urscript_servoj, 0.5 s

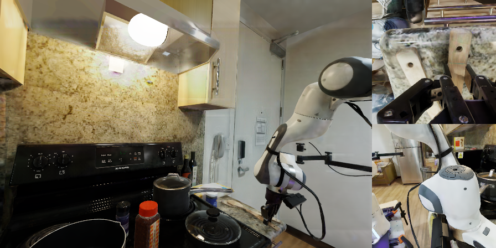R joints -32 15 -12 -145 33 168 -45, 335 -363 14, 16 -9 -98, 48 88 0, 23. Camera 344 506 447, 47 -88 2, -88 -47 5
servoj([-0.5500, 0.2600, -0.2117, -2.5328, 0.5717, 2.9409, -0.7802])
rq_move(188)

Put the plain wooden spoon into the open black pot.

servoj([-0.4496, 0.1168, -0.3582, -2.5702, 0.3363, 2.8359, -0.5942])
rq_move(255)
